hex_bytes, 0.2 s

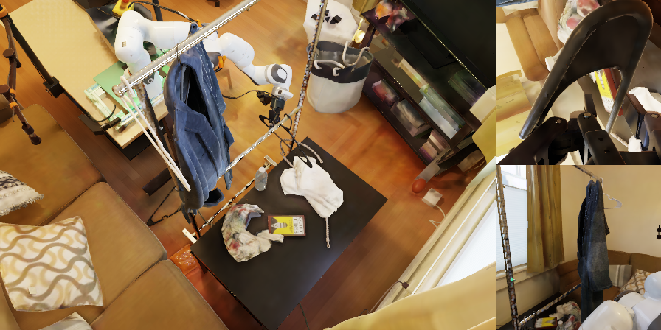R 131 1636 1041, -23 32 -92, 32 92 24, 32. Camera 1827, 0 89 46, 100 0 0

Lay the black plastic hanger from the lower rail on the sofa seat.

7FF7FA86280C80180AB30
